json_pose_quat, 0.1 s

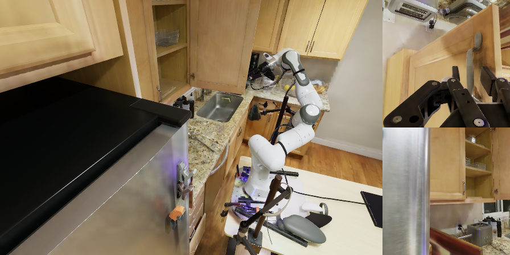R 197 -482 602, 76 42 -50, -48 88 1, 30. Camera 125 901 1083, 28 -77 -57, -94 -34 0
{"arm": {"position": [0.197, -0.482, 0.602], "rotation": [0.485, -0.213, 0.839, 0.129], "gripper": 0.030}}

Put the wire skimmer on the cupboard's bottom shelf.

{"arm": {"position": [0.154, -0.490, 0.606], "rotation": [0.481, -0.193, 0.848, 0.113]}}
